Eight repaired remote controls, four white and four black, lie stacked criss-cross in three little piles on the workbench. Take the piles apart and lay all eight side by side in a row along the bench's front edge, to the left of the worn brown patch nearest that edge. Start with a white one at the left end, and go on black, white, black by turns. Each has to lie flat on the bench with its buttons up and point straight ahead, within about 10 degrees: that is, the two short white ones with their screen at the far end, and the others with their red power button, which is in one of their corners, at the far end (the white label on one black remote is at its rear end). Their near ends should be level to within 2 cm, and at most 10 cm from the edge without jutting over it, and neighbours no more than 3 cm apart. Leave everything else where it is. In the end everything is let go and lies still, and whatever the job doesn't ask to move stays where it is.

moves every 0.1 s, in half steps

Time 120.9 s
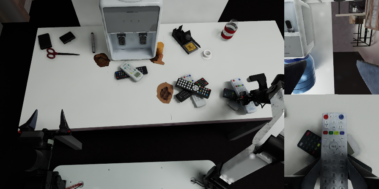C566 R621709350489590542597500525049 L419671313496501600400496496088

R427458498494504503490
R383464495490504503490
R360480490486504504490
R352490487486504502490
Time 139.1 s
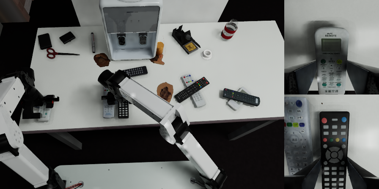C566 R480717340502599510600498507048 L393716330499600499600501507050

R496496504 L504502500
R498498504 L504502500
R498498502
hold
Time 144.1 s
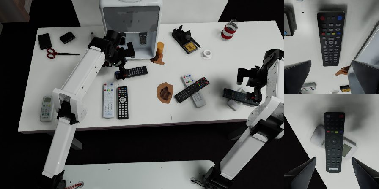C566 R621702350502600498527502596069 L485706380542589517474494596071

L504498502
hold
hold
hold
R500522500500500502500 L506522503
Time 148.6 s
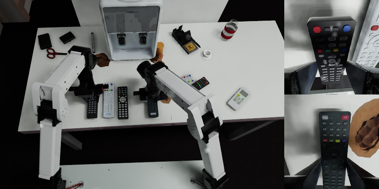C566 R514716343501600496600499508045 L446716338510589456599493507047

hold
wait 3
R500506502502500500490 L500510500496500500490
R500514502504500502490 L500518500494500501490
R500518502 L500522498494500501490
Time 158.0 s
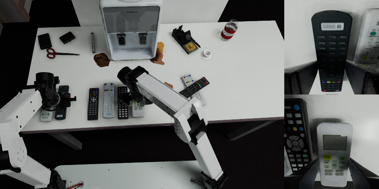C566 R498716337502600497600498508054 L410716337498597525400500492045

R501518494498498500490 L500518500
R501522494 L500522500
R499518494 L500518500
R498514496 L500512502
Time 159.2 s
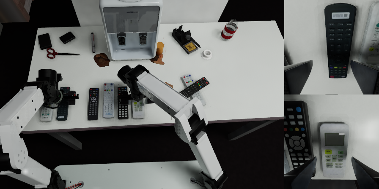C566 R498715337502600497600498507069 L414712338499597525400501494067

R576418517498526498500 L623454488485504492500
R606436528498540498500 L642474488481504492500
R617458533500546498500 L640488488479502494500
R622482532498548498500 L642498488480500498500
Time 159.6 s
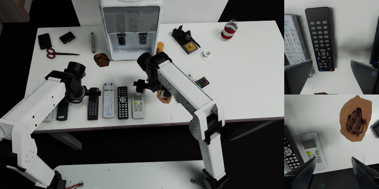C566 R514702343500600496599499485069 L440705339505598518400505500067

R622492532500550498500 L640500488482498500500
R621496534500550498500 L638500490482494504500
R619498539502550498500 L636502492483492506500
R615498537502550498500 L634502491483490508500
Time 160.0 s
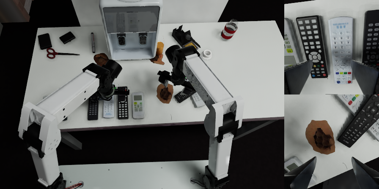C566 R540701351500600495587498450069 L472706339506600507400506501067

R613498535500548498500 L632502489483488510500
R596498529500542498500 L611502489487488512500
R579500523500534498500 L593502489487486512500
R554504512498524498500 L557500491491488511500
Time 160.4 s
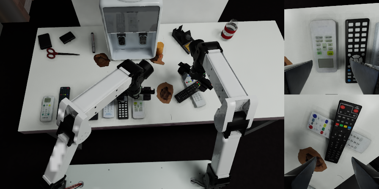C566 R558700357499600497571498429069 L495706338502600500400502496067

R537504508498516498500 L531500490493490511500
R518502502498508498500 L507500493495494509500
R506504497 L495500494499496506500
R502504496 L489500495
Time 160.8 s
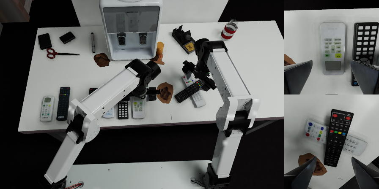C566 R561700358499600497567498426069 L499707338500600498400500494067

R500504496 L492498497
R500504496 L494492501
R502504496 L494492499
R502502498 L494494499
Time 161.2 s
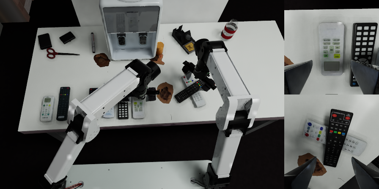C566 R561701358500600497567498426069 L498707338499600498400499493067

L496496498
L498496498
hold
hold
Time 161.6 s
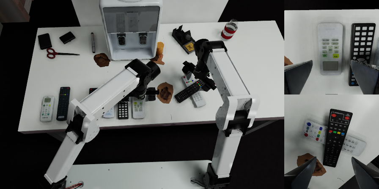C566 R561701358500600496567497426069 L498707337498600498400498493067

hold
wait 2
R500502498504508485500 L500524500
R498504498509516473500 L500546500
R496526498521526457500 L504560504
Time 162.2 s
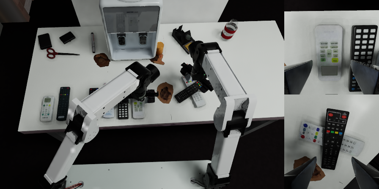C566 R561703356512599498563491423069 L497711337497600497400497493067

R498542502534534450500 L505562507
R503554508528526467500 L505550507
R504554514518514486500 L503540506
R508538513510508497500 L503528506
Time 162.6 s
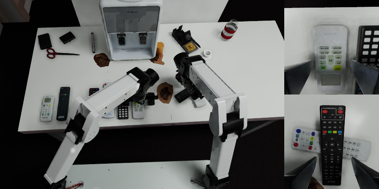C566 R560713356530595507552490415069 L498718337498600499400498493067

R507530507504504498500 L500524504
R504520504502502500487 L498518502498500500460
R504514504502502500487 L498516502498500500460
R504510502502502500460 L498514502498500500460
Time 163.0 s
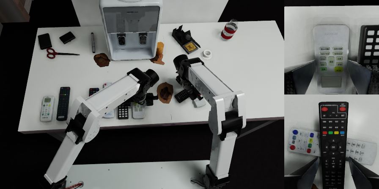C566 R561716357530595508551491415051 L498720337499600499400499493054

R502508502502500500460 L498514500498500500460
R502506500502500498460 L498502500498500500460
R502504500502500498460 L498490502
R502494500502500500460 L474466499498502500490
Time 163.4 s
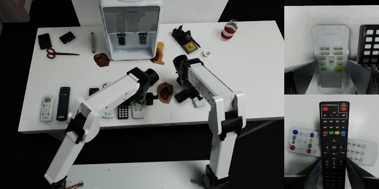C566 R561716357531595509551491415044 L498719337498600499400498492054

R502484500500502500460 L451444496
R485462494496490502490 L407446493498506500490
R469444490493478505490 L377458494500510498490
R424452473485448512490 L359480496500510498490
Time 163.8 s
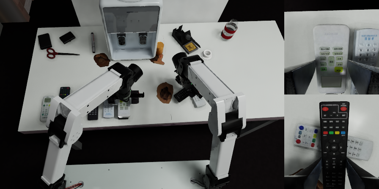C566 R557711356529595508559489420044 L478710335497600496400497494054

R389466461480426516490 L361488498502508496490
R368482453476412519490 L365494497504506496490
R368490453476408521490 L365496496504504498490
R374500456478410521490 L365502497504502498490
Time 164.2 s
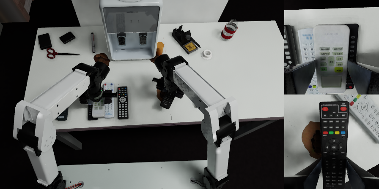C566 R536707349515599506589489456044 L454709334498600497400498495054

R378510458478412521490 L365506497502500498490
R399526463482428516490 L385516497502500498490
R420536469487442514490 L405524497502500498490
R458538485493468509490 L450530500
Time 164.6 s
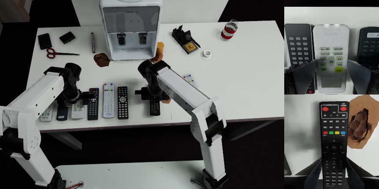C566 R517712341504600498600496501044 L430712333498600496400498491054

R482534498499486506490 L480532504
R496520502 L503520506
R496508502 L504510504
L504504502
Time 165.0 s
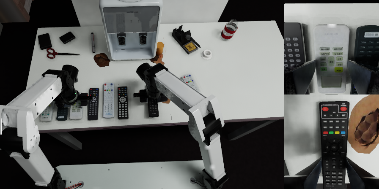C566 R515716341502600498600498507044 L428716333498600498400498492054

L504504502
L504504502
L504504502
hold
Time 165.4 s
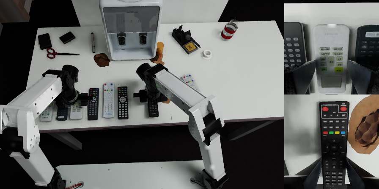C566 R515716341502600498600498507044 L428716333499600498400499492054

hold
hold
hold
R500508500 L500510500
R502518500502498502490 L498518502
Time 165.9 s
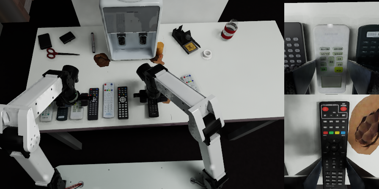C566 R515717341502600498600498507044 L428716333499600498400499493054

R500518500 L498520502
R498510502 L498518502
R498502504502500502514 L500512502
R500502502500500500512 L500508500
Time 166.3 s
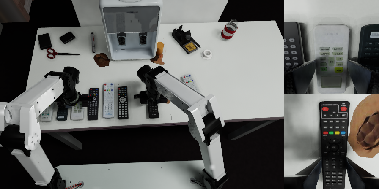C566 R515719341502600499600498508045 L428720333499600498400499493054

R500490500500500500511 L500506498500498500514
R500478500 L500508498500498500513
R515452504500498500518 L500494498500498500511
R527432509500496500518 L500474500
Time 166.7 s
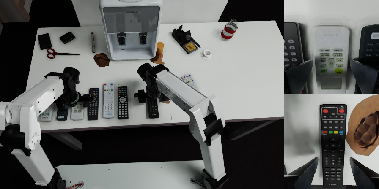C566 R515716341502600499600499509062 L428720333499600498400499493066

R571438524500488500511 L491434495502496500522
R607454534498482498500 L483400492504494500522
R630478541498480498500 L445386476512480501513
R632490541498476498500 L413392458518468500500
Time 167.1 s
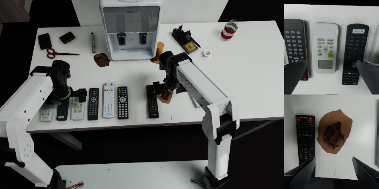C566 R536707349500600498599500516072 L422702332500600504401500486087

R626496542500474498500 L383414445524456501500
R624498542500474498500 L373436442527450503500
R605498536500478498500 L383454449527452505500
R588502530498480498500 L397460462525458507500
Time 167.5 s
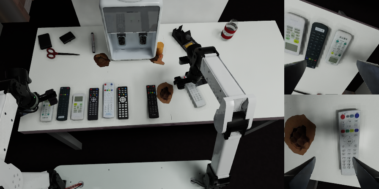C566 R558706357501600499596500528072 L399690321494598519410503457087

R561504519496484498500 L427472476519470506500
R540504512496486500500 L448480484515480504500
R519502504498492500500 L477490495508490501500
R504502500 L492494501504496502500
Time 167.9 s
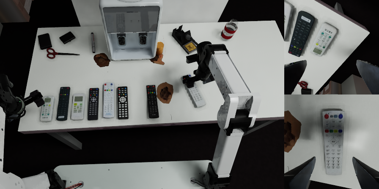C566 R566706359501600498594500534072 L390687318489596525416504446087

R498502498 L498498502
R496502498 L498498502
R496502498 L498498502
R498502498 L498496502
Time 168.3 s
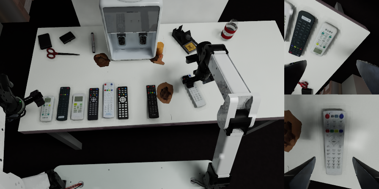C566 R565706359501600498594500535072 L390687318489596526416505446087

hold
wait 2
R500522500
R500544500
R500558502
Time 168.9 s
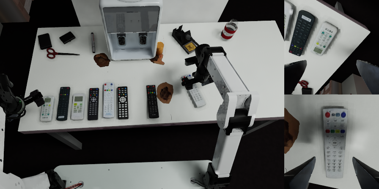C566 R565711359501600497594500535072 L390687318489596526416505446087

R501560506
R501546506
R501532506
R500518504502500502487
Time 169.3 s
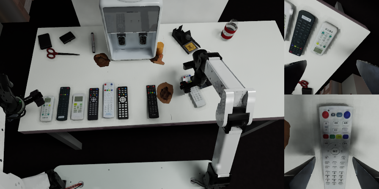C566 R565719359501600497594500535070 L390687318489596526416505446087

R500514502502500502487
R502510502500500500460
R502508502500500500460
R502504502500502500460
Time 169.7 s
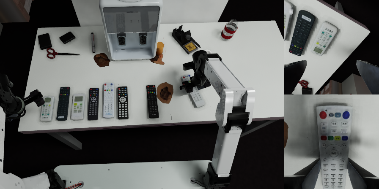C566 R565720359501600497594500535048 L390687318489596526416505446087

R502504502502502500460
R502492502502500500460
R502480502502500500460
R479454494500504500490
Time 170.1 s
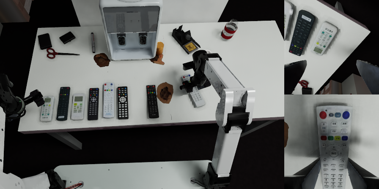C566 R565720359501600497594500535048 L390687318489596526416505446087

R456432489
R409436478502510500490
R378454470502514500490
R361474464500518500490
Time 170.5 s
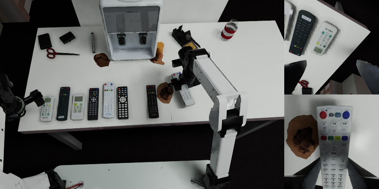C566 R547710355501600498595500532048 L390687318489596526416505446087

R361482464500520500490
R363490465500524500490
R363498465498524500490
R365504465498526500490
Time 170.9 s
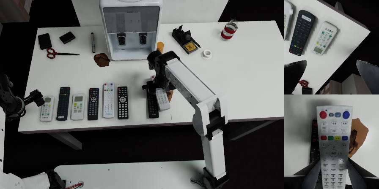C566 R520709350501600498598499522048 L390687318489596526416505446087

R367506465498526500490
R388516469500524498490
R406524475500522498490
R450530488500516498490
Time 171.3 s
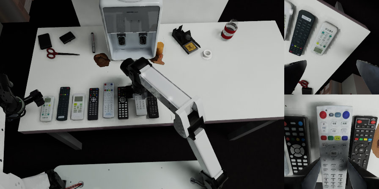C566 R500712344502600498599499512048 L390687318489596526416505446087

R481532496500512500490
R500516504502508500490
R501506506
R500498504
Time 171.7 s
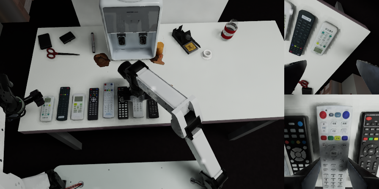C566 R497716343501600496600499508048 L390687318489596526416505446087

R502498504
R502498504
R502498504
R502498502
hold
